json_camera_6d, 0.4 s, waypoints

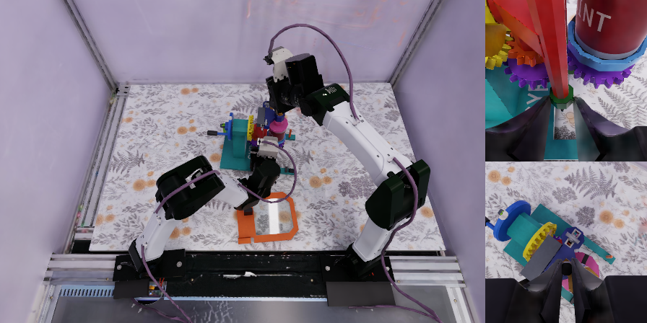R 88 -177 895, -42 -30 86, 86 -45 26, 11. L 70 -33 1059, 9 -76 65, 99 10 -2, 22. Camera 965, -1 -51 -86
{"right": {"position": [0.088, -0.177, 0.895], "rotation": [-0.304, -0.842, -0.447, 0.856, -0.447, 0.261], "gripper": 0.011}, "left": {"position": [0.070, -0.033, 1.059], "rotation": [0.051, -0.644, -0.764, 0.994, 0.104, -0.022], "gripper": 0.022}}

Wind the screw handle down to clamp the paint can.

{"right": {"position": [0.106, -0.190, 0.902], "rotation": [-0.299, -0.829, -0.472, 0.866, -0.444, 0.231], "gripper": 0.000}, "left": {"position": [0.070, -0.033, 1.060], "rotation": [0.050, -0.643, -0.765, 0.995, 0.102, -0.020], "gripper": 0.000}}
